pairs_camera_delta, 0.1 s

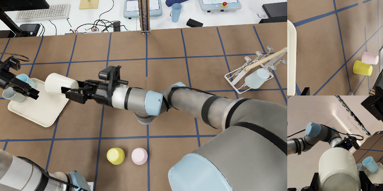R -259 -32 546, -97 -20 14, 21 -41 88, 61. L -472 4 703, 76 51 41, 57 -20 -80, 87. Camera 795, -5 -41 -91

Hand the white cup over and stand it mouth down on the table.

R: position x=+0 y=+0 z=+0 grip=-41 | L: position x=-100 y=-10 z=+53 rotation rx=+9.0 ry=-18.6 rz=+9.1 grip=+1
